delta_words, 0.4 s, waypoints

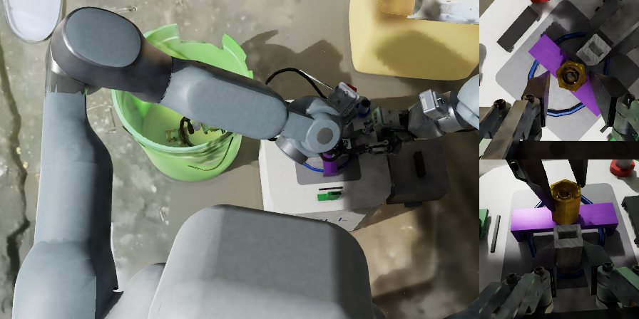R 221 1178 430, -76 65 -7, -8 1 100, 22. L 182 1145 427, 23 94 26, 74 0 -67, 36. Camera 1450, 0 95 32, 100 0 0

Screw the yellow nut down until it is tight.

R right 0 close 22 L right 1 down 11 near 1 ccw 11 close 4
